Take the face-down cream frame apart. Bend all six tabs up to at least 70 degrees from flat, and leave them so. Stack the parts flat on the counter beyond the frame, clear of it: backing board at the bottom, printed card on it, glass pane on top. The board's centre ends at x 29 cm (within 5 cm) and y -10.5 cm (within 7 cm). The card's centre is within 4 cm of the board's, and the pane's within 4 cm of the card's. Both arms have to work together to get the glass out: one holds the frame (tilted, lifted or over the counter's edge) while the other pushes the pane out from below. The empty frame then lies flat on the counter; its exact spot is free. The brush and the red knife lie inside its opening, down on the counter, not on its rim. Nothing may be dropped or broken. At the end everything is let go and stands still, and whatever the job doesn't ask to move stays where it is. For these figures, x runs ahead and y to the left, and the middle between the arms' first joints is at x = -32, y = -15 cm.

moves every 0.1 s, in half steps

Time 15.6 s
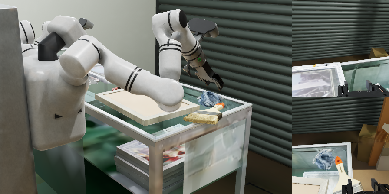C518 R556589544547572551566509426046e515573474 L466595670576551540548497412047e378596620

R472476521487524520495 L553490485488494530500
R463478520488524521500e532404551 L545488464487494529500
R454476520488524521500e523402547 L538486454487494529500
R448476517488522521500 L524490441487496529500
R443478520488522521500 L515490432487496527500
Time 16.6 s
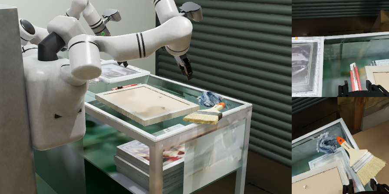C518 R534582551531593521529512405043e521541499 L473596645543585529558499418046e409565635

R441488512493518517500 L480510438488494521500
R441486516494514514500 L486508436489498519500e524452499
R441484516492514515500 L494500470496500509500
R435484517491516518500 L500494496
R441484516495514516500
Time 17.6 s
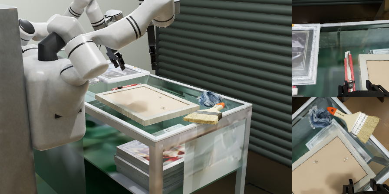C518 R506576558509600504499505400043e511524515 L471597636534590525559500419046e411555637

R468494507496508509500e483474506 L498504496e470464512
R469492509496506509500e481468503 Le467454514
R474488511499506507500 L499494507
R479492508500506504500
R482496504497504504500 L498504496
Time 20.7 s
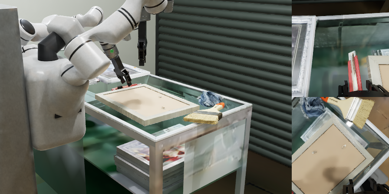C518 R496574561500600500490499401043e505515516 L478616642534590526560501420046e403557639

L502516504
L504518504
L504518503
L504518503
L503516501
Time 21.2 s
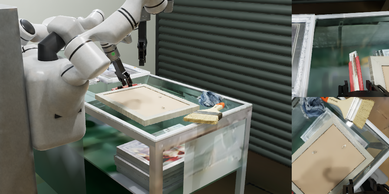C518 R496574561500600500490499401043e505515516 L479619643534590526560501420046e403559639

L501510502498498501466
L500506500498498501466
L500504500500500500477
L499504498500500500479
L499504498500500500479
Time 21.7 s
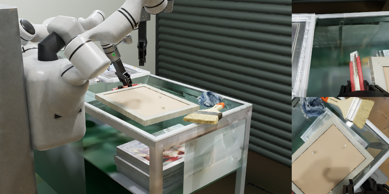C518 R496574561500600500490499401043e505515516 L479620643534590526560501420034e404559639

L499504498498500501479
L497504499
L497504499
L497504499
L497504499
L497502499
L497502499
L497504499
L497504499
L497502499
L497502499
L497502499
L497502499
L497502499
L498478501
L500452504
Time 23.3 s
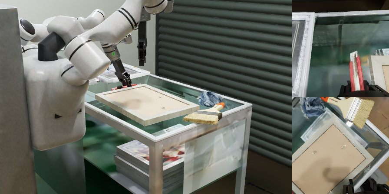C518 R496574561500600500490499401043e505515516 L478618643533591524560500420034e404559639

L516452537
L529468564504498498490
L520484550501494497490
L522488549503496496490
L528490562502498499490
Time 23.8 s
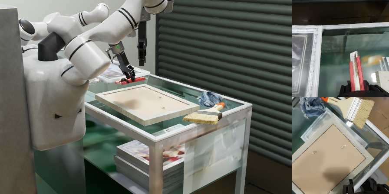C518 R496574561500600500490499401043e505515516 L483614654532591525560501420034e406554638

L528492560
L530492556501496497490
L528494556
L526492552501496497490
L518492531
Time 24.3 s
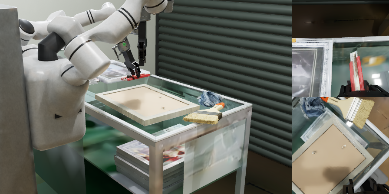C518 R496574561500600500490499401043e505515516 L488614668532591526563501422034e411553637

L514504520
L513514518
L511516517
L509510513
L509504509
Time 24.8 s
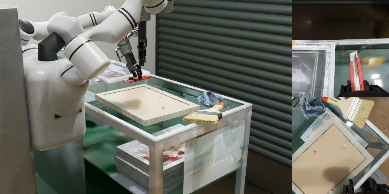C518 R496574561500600500490499401043e505515516 L490618671532591526563500422034e413554636

L507504505
L506506504
L505510502
L502512504
L502506504502498499514
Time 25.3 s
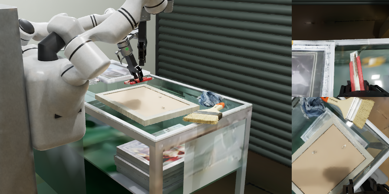C518 R496574561500600500490499401043e505515516 L491620672533591527563500422035e413555636

L500502500500498500505
hold
hold
L501496502
L501496502
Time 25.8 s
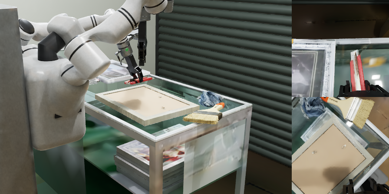C518 R496574561500600500490499401043e505515516 L490621672532591527563500423039e413555636

L503496501
L503496501502500499507
L502496499502500499507
L500498500500500500505
L497500504
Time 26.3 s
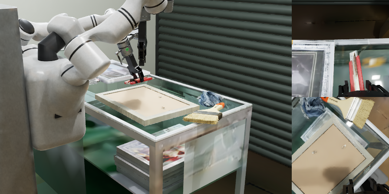C518 R496574561500600500490499401043e505515516 L491620672532591527563500423045e413555636

hold
hold
hold
L491472491
L481444480
L479444486
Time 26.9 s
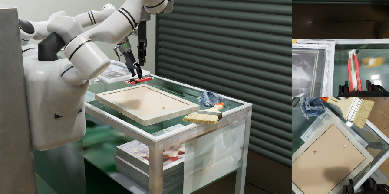C518 R496574561500600500490499401043e505514516 L488614669532591527564500423045e412553636

Re493484490 L479458475502512504500
Re489480487 L477468458501524506500
R499496503 L478478446502532508500
L474492444504534512500
L474498439502536513500
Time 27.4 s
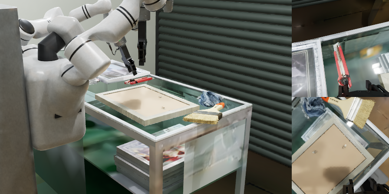C518 R496574561500600500490500400043e504512515 L484608657532593520542505410045e408549638

L476498438502538513500
Re490482489 L477496440502538513500
Re488480488 L479496439501536511500
R494514501502512499500 L480496438501536511500
R491538496500524500500 L479498439502538513500
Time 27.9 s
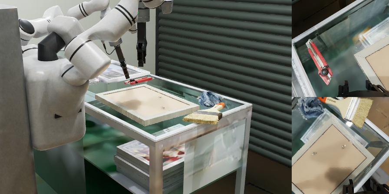C518 R495576561500600500484500401043e503511513 L478607641527596511509509401045e408548638

R491550491498528501500 L481498440502538513500
R493550490498528501500 L481500440501538511500
R491550491498528501500 L481502436501538511500
R490550489498528501500 L480502436502538513500
R490552489498528501500 L480504432502540513500
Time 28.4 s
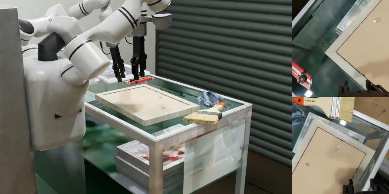C518 R493588560501600501458501409043e506513511 L473607626520598505475510404045e411546637

R490552489498528501500 L480506429501538511500
R489552487498528501500 L480508428501538511500
R491552487498528501500 L479510430502540513500
R494552487498528501500 L479512430502540513500
R494552487496528502500 L480512432502540513500
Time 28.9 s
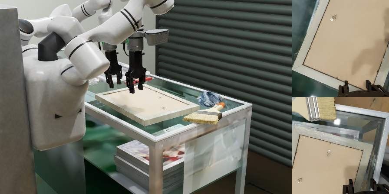C518 R491598559501600501438501421043e508515509 L468609611512599501446507416045e417546634

R495534489496516502500 L488508457499524507500
R495530489496514502500 L490506462499520507500e515486490
R495534489498520501500 L488508462502524508500e516482488
R496536487496518502500 L493504459501524506500
R498522487496510502500 L496502475499514503500
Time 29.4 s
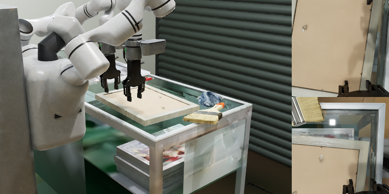C518 R489606559500600501426501433043e509517510 L465610600504600500428503431045e423544630

R499520489497510499500 L494504479499512503500
R499520489497510499500 L492506479500512504500
R498520487496508502500 L493506477500512504500
R499518489496508502500 L495504480502510504500e507484492
R499518489496508502500 L495504485501510502500e504482494
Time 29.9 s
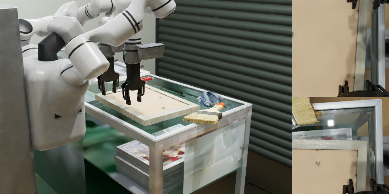C518 R488609558500600501422501438043e509517510 L463612595501600500423501437045e425543628

R499516489498508501500 L500498487500510500500
R501516488497508499500e488482499 L498500487499508503500
R501516488496508500500e487480500 L496502484499508503500
R498508492 L497504490
R500506491 L497502495
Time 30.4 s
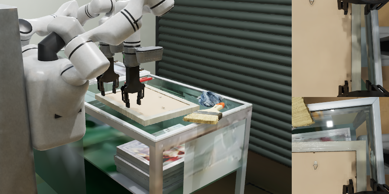C518 R488611558500600501419501441043e508515511 L463612592501600500419500442045e426542627

R500506491
R502504490
R502504490
R502502495
hold
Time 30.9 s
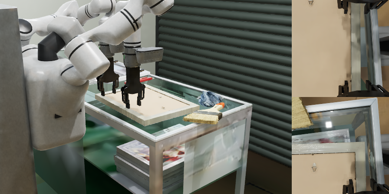C518 R488612557500600500418500442043e508515511 L463612592501600500418500442045e426542627

hold
hold
hold
R499510498 L499512498
R498518496 L499520498
R499520494 L499522498
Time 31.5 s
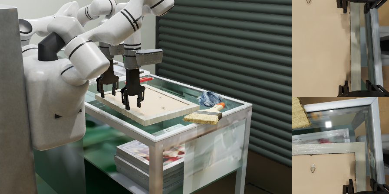C518 R488614557500600500418500442043e508515511 L463614592500600500418500443045e427543627

R500518496 L499518498
R499516498 L501514497
R499516498 L502514499
R501514497 L502514499
R501514497 L500516500
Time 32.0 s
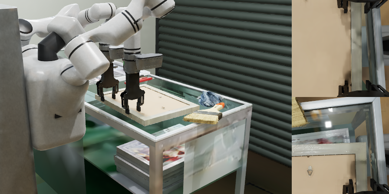C518 R488617556500600500418500442043e509517511 L463617592500600500418500442045e427545628

R502510499 L500510500
R500506500 L500506500
R499504498e496494500 L500506500
R499504498e496494500 L500506500
L500506500
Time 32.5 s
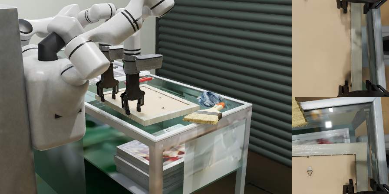C518 R488618556500600500418500442042e508516512 L463617592500600500418501443045e426545628

R499504498 L500506500
R499504498 L500506500
R499504498 L500506500
R499504498 L500506500
R499504498 L500506500
R499504498 L500506500
R499504498 L500506500
R499504498 L500506500
R499502498 L500504500500498500495
L500502500500498500495
R499502498500498500487 L500502500501500502485
R500504500500498500487 L499504498499500503487
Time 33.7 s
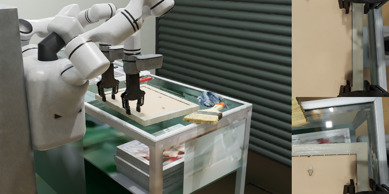C518 R488618557500600500419500442034e508516512 L463618592501600501419501442034e427545628

R499504498498500501478 L497504499498500501479
R500502496498500501485 L497504499498500501485
R501502497500500500488 L498502501500500500488
R501500497500500500488 L498500501500500500488
R501500497500500500488 L498500501500500500488
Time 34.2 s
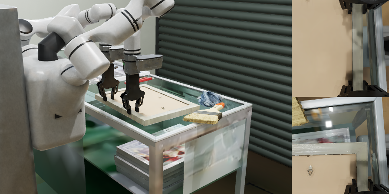C518 R488618556500600500419500442028e507515511 L463618592501600500418501442028e427545628

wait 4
R502500499509500487490 L498500501510500488490
R502498499518500473490 L498500501519500475490
R502498499513498480514 L498500501513502482514
R500500500500500500509 L500500500500500500509
R500500500500500500506 L500500500500500500506
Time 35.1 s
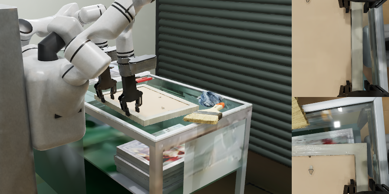C518 R488618556509599506418511443037e500506511 L462618591510599507419512442038e426544628

R501510502
R500510500
R499508498 L505498502
R496512497 L505498502
R496510497
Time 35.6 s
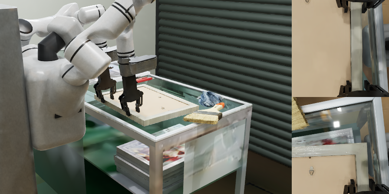C518 R488618556509599506418511444036e500507511 L462618591511599508419513443037e426544628

R496508497
R496504497
R496502497
R496502497
R496500497
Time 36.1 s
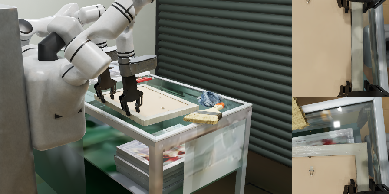C518 R488618556509599506418511444036e500507511 L462618592511599508419513443037e426544628

R496510497
R496506497498500501480 L500496500500500500479
R496502497498500501480 L500492500500500500479
R496490496496500504494 L498486501496500506500
R497480499495498507500e524520490 L500478500490500512504
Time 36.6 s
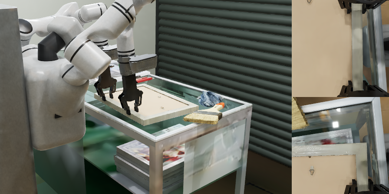C518 R487617555507600505418508443029e501507511 L462616591508600506418510443029e426543628

R500478500496500509505e529524490 L501474502489498514514
R503484501494500510505 L504476503489498514513
R503484505496500509512 L501486502494498510507
R499484507497500508509 L500496500
R498486505498500505506 L496500497
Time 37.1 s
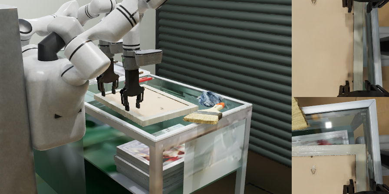C518 R487613555500600499419500442041e505511509 L463612592501600500419501441041e427542627

R499492507e508510503 L496502497
R499496507e508510503 L496502497
R501500506
R501498506
R499496507
R499496507
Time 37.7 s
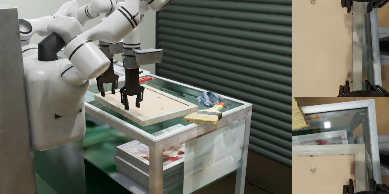C518 R487613555499600499419499442041e506512510 L463612592500600500419500442041e427542627

R501498506
R502498504
hold
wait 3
R497510499 L498510496
R496518500 L496518496500502500500
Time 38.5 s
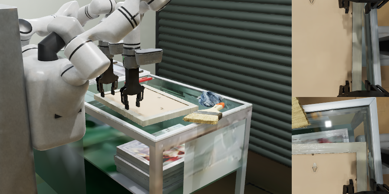C518 R487613556499600500418500442041e506512510 L462613591500600500419500442041e427542627

R494520496 L496518496
R496514496 L498512496
R497512495 L501510497
R500512496 L502510499
R500512496 L502510499
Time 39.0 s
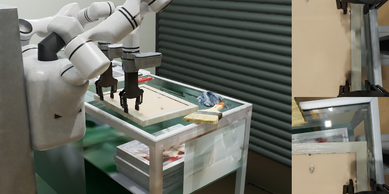C518 R487616556499600500419500442041e506513511 L461616591500600500418500443041e427544627

R500512496 L503510501
R500510496 L503508501
R500508496 L502506499
R498506496499500498487 L502504499499502498488
R498506496499500498487 L502504499499500498488
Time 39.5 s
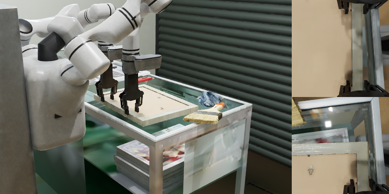C518 R487618556500600500418500442034e507514511 L462617591501600501418501443034e427545628

R499504498500500500479e507510501 L500504500500500500479
R501504497498500501486e509512500 L500504500500500500485
R503502496498500501488 L500502500500500500488
R501500497499500498488 L500500500498500501488
R501500497499500498488 L500500500498500501488
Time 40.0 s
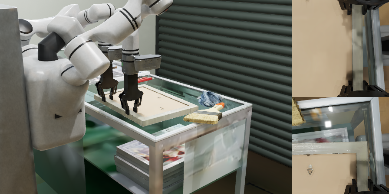C518 R486618556500600500418500442029e506514512 L462618591501600500418501443028e426545628

hold
hold
hold
R502500499509500487490 L500500500509500487490
R504500498518500473490 L500500500520500472490
R502500499513498482514 L498498501514502479514
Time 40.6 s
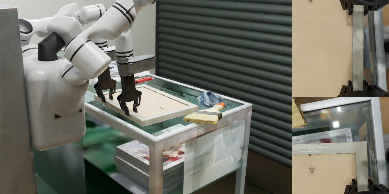C518 R486618555510599506419512443030e501507512 L462618590511599507419513442030e426544628

R503496501505498493509 L498498501505504493509
R501498502496500506506 L502498504496502506506
R497502499491500513500 L504500503491500513500
R497504499488504517500 L504502503490496516500
R496504497488502517500e545548505 L500502500488498517500
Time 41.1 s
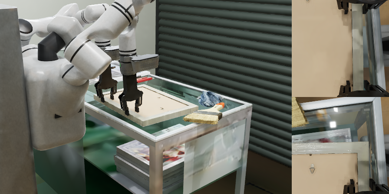C518 R487617556503600502419504441038e500507512 L462618591503600502418504443037e426545628

R497504499492502511478e540544500 L500502500494500510479
R504508494496504504478 L499502498499498503479
R500502496510502488486 L499500498509500487486
R499498498519502475488 L500498500518502473488
R499498498513496480509e444444499 L500498500513504482509
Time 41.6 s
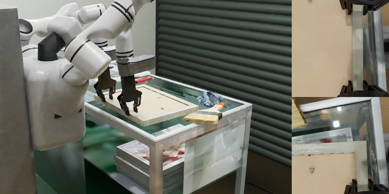C518 R487618556510599507418512444029e500506511 L462618591510599507419512442029e426544628

R499496498503496492508 L500498500505504493509
R500498500496500506507 L500498500498500505507
R497502499490500516500 L503500501493500513500
R500504500488504517500e547546501 L505500502489500514500
R497504499488504517500e549552505 L502502499487500515500
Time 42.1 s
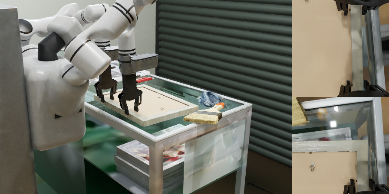C518 R487617556503600502419504441036e501507512 L462618591504600502417504444036e426544628

R501506493492504511479 L500502500494498510480
R499504494496504504479 L500502500497498504480
R496502497508502489486 L497500499509500487486
R497498499519500475488e439438495 L498496501518500473489
R499498498513496482509e447448497 L498496501513504482509
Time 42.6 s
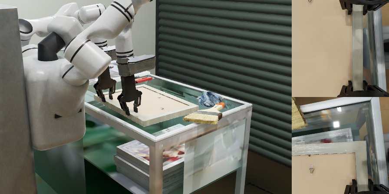C518 R487618555510599507418512444029e500506511 L462617590511599507419513442028e425544628

R497496499504496494509 L498496501506504495510
R500500500496500506507 L501498502498500505508
R498502501491500513500 L503500501493502513500
R497504499488504517500e544544503 L503502501489500514500
R497504499488504517500e547550505 L502502499487498515500
